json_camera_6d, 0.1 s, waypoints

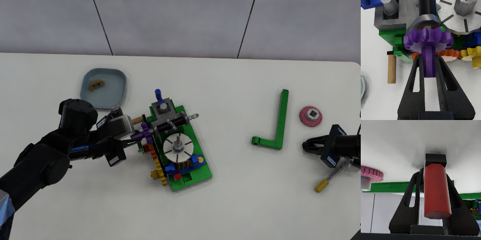R 360 71 918, -55 4 84, -45 82 -34, 23. L -108 41 798, 69 -10 72, 36 91 -22, 16. Camera 894, 0 -38 -93
{"right": {"position": [0.360, 0.071, 0.918], "rotation": [0.703, 0.564, 0.433, -0.454, 0.824, -0.338], "gripper": 0.023}, "left": {"position": [-0.108, 0.041, 0.798], "rotation": [0.627, -0.412, -0.661, 0.359, 0.906, -0.224], "gripper": 0.016}}

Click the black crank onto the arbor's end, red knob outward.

{"right": {"position": [0.358, 0.071, 0.917], "rotation": [0.714, 0.549, 0.435, -0.432, 0.834, -0.343], "gripper": 0.000}, "left": {"position": [-0.108, 0.041, 0.798], "rotation": [0.622, -0.407, -0.669, 0.352, 0.909, -0.225], "gripper": 0.000}}
